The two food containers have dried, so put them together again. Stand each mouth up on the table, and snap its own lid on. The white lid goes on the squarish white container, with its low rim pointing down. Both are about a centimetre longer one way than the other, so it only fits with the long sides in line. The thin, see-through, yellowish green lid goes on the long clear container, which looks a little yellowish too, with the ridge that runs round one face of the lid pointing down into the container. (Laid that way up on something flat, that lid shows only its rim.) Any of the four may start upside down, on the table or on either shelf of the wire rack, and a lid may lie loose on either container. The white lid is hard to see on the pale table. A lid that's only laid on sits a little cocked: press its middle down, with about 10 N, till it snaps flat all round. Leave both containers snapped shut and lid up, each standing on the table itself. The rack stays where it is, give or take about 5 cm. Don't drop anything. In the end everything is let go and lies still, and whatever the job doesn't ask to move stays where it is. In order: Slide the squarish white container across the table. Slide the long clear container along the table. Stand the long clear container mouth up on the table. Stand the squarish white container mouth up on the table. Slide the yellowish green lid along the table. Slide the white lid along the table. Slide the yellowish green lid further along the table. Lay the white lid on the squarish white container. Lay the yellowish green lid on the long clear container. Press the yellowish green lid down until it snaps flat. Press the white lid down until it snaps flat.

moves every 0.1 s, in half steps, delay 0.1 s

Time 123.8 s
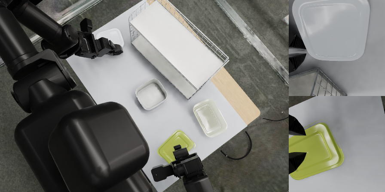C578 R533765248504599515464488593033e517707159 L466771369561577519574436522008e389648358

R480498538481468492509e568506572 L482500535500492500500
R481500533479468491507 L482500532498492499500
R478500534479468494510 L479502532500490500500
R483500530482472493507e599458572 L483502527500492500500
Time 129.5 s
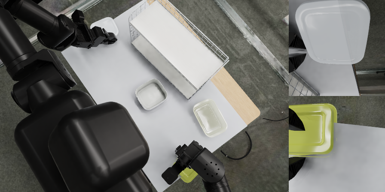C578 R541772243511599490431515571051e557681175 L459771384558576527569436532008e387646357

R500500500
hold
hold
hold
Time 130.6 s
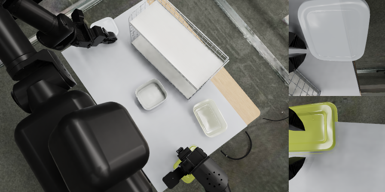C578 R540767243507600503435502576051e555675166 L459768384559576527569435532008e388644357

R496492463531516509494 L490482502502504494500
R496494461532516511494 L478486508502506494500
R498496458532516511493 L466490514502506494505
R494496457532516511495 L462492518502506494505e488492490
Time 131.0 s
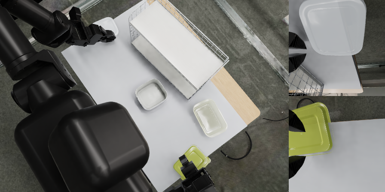C578 R540765239502597526443480580047e549664150 L458765384564573526567431529008e388640357

R494498457531516512494 L458494520502508494507e486496492
R495500455530516511495 L460490524505506491505
R499502453531516509494 L456494526505506494507
R498502452530516511500 L451498522502508494505
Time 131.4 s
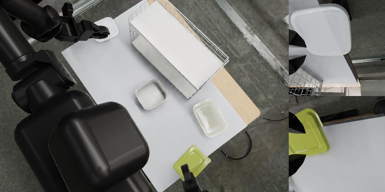C578 R540762232499584554455452575040e539649140 L450762389570567524563426524015e386639355

R499504450530516511494 L450496524503508493507
R501502454531516509500 L450498524503506493505
R499504450530516511494 L451498522503506493506
R500504452531516512500 L451498522503508493505
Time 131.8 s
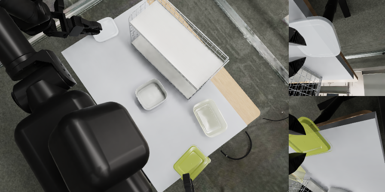C578 R540760224500567574467430564034e536645137 L441761393576561521558421519022e386641355

R500506452530516511494 L452500521502508494506
R498508455530516511500 L455500520502508494500
R498518468531516509500 L459504519503508493505
R499530476531514509500 L461510517505508491500
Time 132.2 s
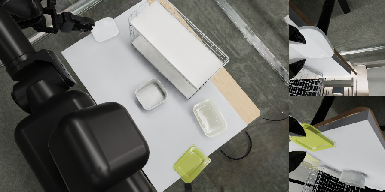C578 R540759217505546589480414546028e536650138 L433760397581556518554417514028e385646356

R495538483531514512500 L466514514502508491505
R498540486530514511500 L466514514503508493500
R497538487528512510500 L478520511505508491500
R499534489523510506500 L489526504503506493500
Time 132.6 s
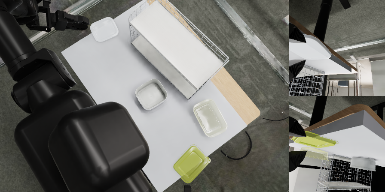C578 R541764215512523597491403524028e539666142 L427762400586549514548413509033e386656356

R498528490518508507500 L497524500502504494500
R496518492509504505500e486532504 L499512504
R499516494506504502500e484526500 L500510503503504497500
R502514494509506502500 L500510503502504494500
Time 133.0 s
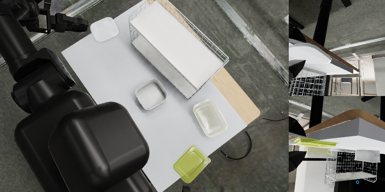C578 R540768214516511598496401512028e538677146 L426766400588545512545411507033e386665355

R498516496512506504500 L500514503502504494500
R499516494512506504500 L500514503503504497500
R500516497512506504500 L500512503503504497500
R500514497509504502500 L500508503
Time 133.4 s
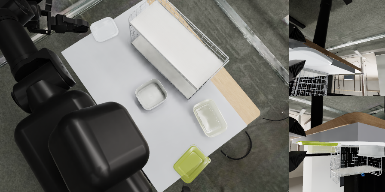C578 R541770213521503598499400503028e536683148 L426769399590542509542409504033e388671354

R500508497 L499502504
R500506497 L500498503
hold
hold
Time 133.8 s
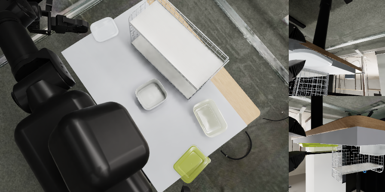C578 R540772213522500598500400500028e535687150 L426770400591541509541409504033e388674353

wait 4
R505498519500500500494 L519502502
R510498539500500500494 L537504504
R512494548500500500489 L546502506
R510494544500500500491 L541500507
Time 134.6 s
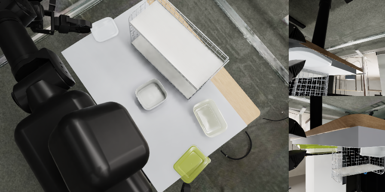C578 R541772217522501598500400501023e535687150 L430771400590542508542409504033e389673354

R507494526501500498494 L525498504
R504496511501500498482 L509484502500500490490
R499498504500498500484 L499476502501500486490
R500498503500498500490e491500492 L494484501502500488492
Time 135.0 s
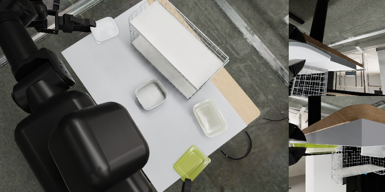C578 R543771222522501598500400501006e536687151 L434768401592537509537407503029e389673354

Re489500491 L494488498499500492484
R503500497 L495490496499500492486
L496488499501498493490
L495490496501498493500
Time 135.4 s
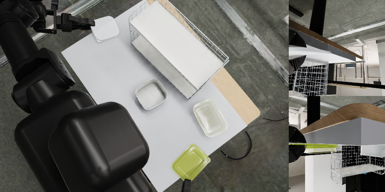C578 R542771222522501598500400501002e535687150 L434765401595531509531405502014e390675353

L495486496501500493500
L496492499499500494500
L496498499500500497489
L498502499500500500489
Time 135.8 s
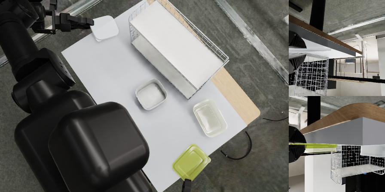C578 R543771222521501598500400501002e535687150 L433763401596526509526403502009e390675353

L498502499500500500494
L498502499500500500494
L498502499499500502494
hold
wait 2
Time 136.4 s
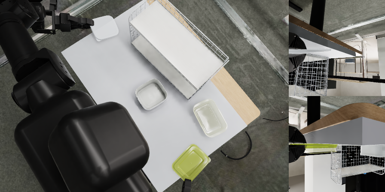C578 R543771222521501598500400501002e535686149 L433762401596526509526403502007e389674353

hold
R500476497500500503499 L500482487
R498452496501502508499 L502460478
R502442510502502520499 L505458455500500497494
R504442527502502530499 L509472435499500494494
R508452525502500522499 L506486438
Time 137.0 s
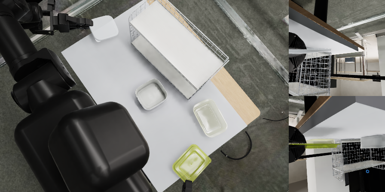C578 R542763223522504598511401501002e537678146 L434756395596525510525403501007e386664355

R508460522504500524499 L505484443498500496494
R508464522505502529499 L509480438
R506468521504502524499 L508484442500498497494
R506478518504502524499 L510484443
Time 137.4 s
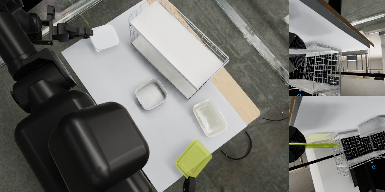C578 R543755227521506597530405499002e539671144 L435753383597524510524403502007e385656355

R506482518505504529499 L513482436499498494494
R507486513504502521499 L511486448
R506488515505502522499 L517486450
R507490516506504531499 L522482444501498498494
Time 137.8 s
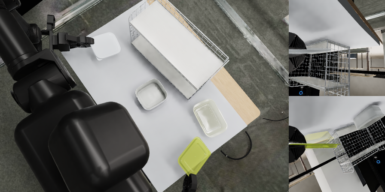C578 R543752230522507597548412496002e540668144 L438751371597522511522402502007e384652355

R507494511504502521499 L517488457
R507494511505502522499 L524492458498498496494
R509492515505502532499 L536490452
R507496513504502521499 L527492463
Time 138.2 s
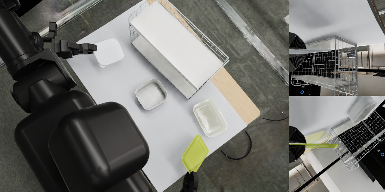C578 R544750232522508597562422492002e540669144 L441749363597521512521402502007e384650355

R508494512504502521499 L529492464500498497494
R506492515506504533499 L538492453
R509490518507504536499 L545490441498496496494
R505492519507502536499 L544490445
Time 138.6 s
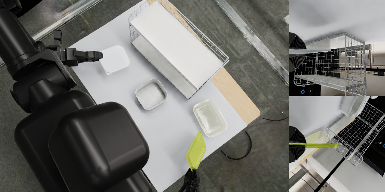C578 R545748235522510597580441488002e541670145 L449748353597520513520402502007e384650355

R506492518507504536499 L544490448
R505492517505504538499 L545490451500498497494
R505492517507502539499 L543492453
R505490517507504539499 L542494454500498497494
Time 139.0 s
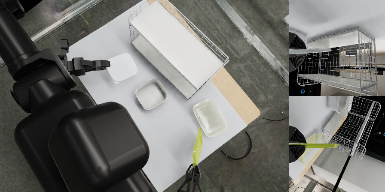C578 R546746239521511597593467484002e541672146 L458747342597519515519402502007e384654354

R505492517505504538499e493508497 L540494460501496496494
R502490520507502536499 L540494460
R506490521508504538499 L537496463
R507492523507504539499 L536496468
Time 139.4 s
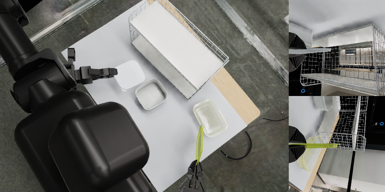C578 R547744243520513597598495481002e540673145 L466746334597518517518402502007e383661353

R507492526507504539499 L537496470500498497494
R511490527507506539499 L537496470
R513492528505506538499 L535496472
R513492528505504538499 L533496475500498497494
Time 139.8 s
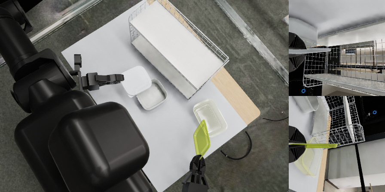C578 R550743248520514597594524477002e540673146 L473746327597518517517402503006e383668351

R513490528508504538499 L530496478e489534478
R513490528508504538499 L529496480e488532477
R513492528505504538499 L524498483501496498494
R516490528505504538499 L524498483
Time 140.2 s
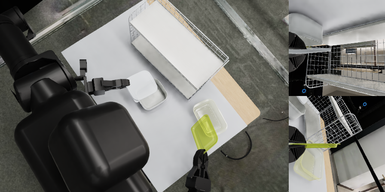C578 R552742253519515597584548476002e541672146 L478746323597517518517401503006e382674348

R517488529507506536499 L524496483
R516490531507506536499 L521496486
R515496530508504538499 L522496489
R516500528508504538499 L520496488
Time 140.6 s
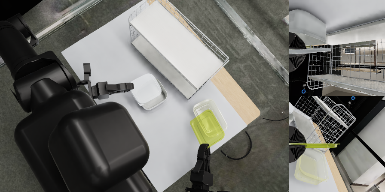C578 R556741258519517597563574475002e542670146 L483747319597517519517401503006e382680345

R515506530508504538499 L518496491
R512508530510504536499 L513498493501498498494
R514512527507504536499 L512498494
R518516525507506536499 L511498493
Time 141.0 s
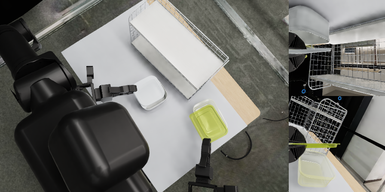C578 R559744264517516597538590478002e544671148 L486746316597517519516401503006e382684343

R518512525508506532499 L508498499
R512512523506504528499 L507498501
R512510517504502521499 L504498501
R508504509501500511499 L503498503
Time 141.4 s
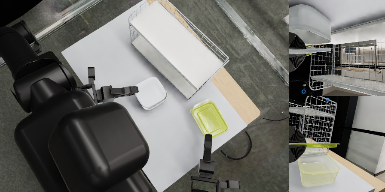C578 R561746268517516597515597481002e545673151 L488746315597517520516401503006e383685342

R509504508502502510499e494510501
R510506510503502515499e496514502 L503498503
R507512511503504518499
R510510510503504515499 L503498503
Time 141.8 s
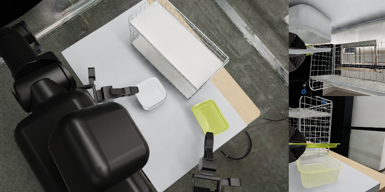C578 R562747270516516597507598483002e545675151 L488747315597517520516401503006e383686342

R505508509502502514499
R506504505501500506499
R505500504
hold
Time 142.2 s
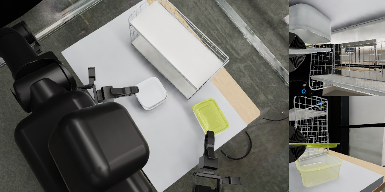C578 R563749271517516597498599484002e545676152 L488746315597516520516401503006e383686342

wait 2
R510510500500496500499 L505512497498494499494
R518522497500494500499 L509524492498490499494
R518524497 L505528491500494500494
R508524499 L500528497
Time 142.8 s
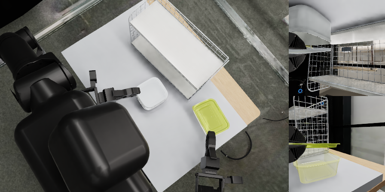C578 R565751271514516598498599484002e546677153 L489748315596515523515401504006e383690339

R498506499489500501522 L498508499497500513524
R497490495476500504522 L498488499493500525524
R499482494471500505522 L495484496491500531523
R499488494469500503511 L494494495488500534512
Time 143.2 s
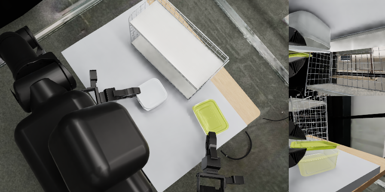C578 R565753270514529595496596472019e546674152 L489751314593528524528404506025e384689340

R499494492469500503508 L492500494488500534509
R498496490468500505505 L489500494491500534505
R497496485473500504500 L479502491493500528500
R496496479478500502500 L470504489494500521500
